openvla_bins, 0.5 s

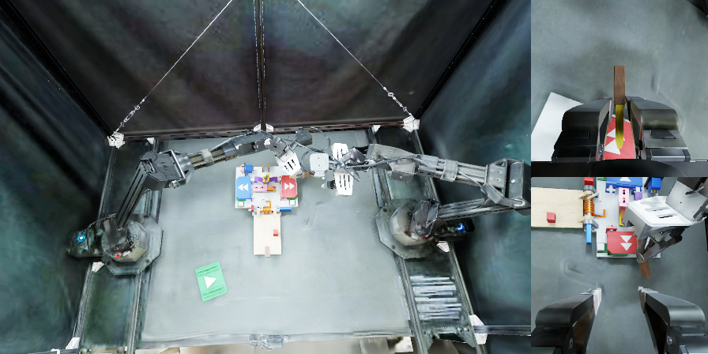R 182 5 942, -39 26 88, -1 -96 28, 40. L 124 -11 1064, 61 44 66, 33 61 -72, 11. Camera 1036, -2 -43 -90

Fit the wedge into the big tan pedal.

96 123 120 143 81 143 160 95 133 97 75 122 127 0
